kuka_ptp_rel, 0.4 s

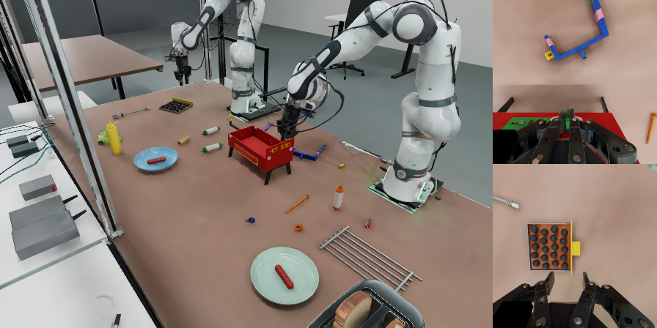R joints -24 -19 -35 -158 -17 141 24, 206 -846 150, 0 0 -100, -93 -37 0, 51. L joints -36 9 -31 -138 35 151 86, 215 49 114, 25 -5 -97, 6 100 -4, 7. Camera 1126 908 806, -53 -65 -55, -78 63 0

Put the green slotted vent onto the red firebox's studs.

R: GRIP(49.8)
L: PTP_REL {A1 0.49, A2 -1.03, A3 0.20, A4 -1.08, A5 -0.83, A6 0.57, A7 1.17}
L: GRIP(0.0)
